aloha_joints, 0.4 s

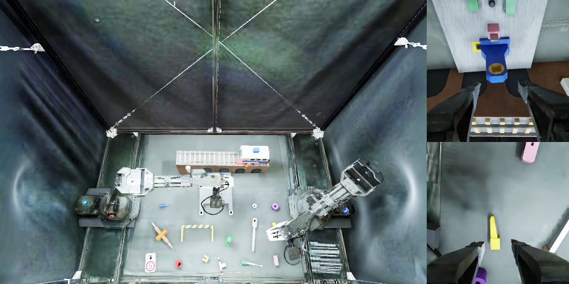R joints 35 -17 52 -2 55 -68, -112 -293 66, 4 -1 -100, -25 97 -2, 32. L joints 5 26 -16 15 79 90, 108 -5 123, 26 2 -96, -2 100 2, 44. Camera -228 7 1228, 44 0 -90, 0 -100 0
[0.095, 0.454, -0.276, 0.265, 1.371, 1.576, 0.70, 0.609, -0.295, 0.907, -0.034, 0.967, -1.180, 0.51]

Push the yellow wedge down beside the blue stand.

[0.095, 0.454, -0.276, 0.265, 1.371, 1.576, 0.72, 0.612, -0.229, 0.968, -0.036, 0.853, -1.185, 0.50]
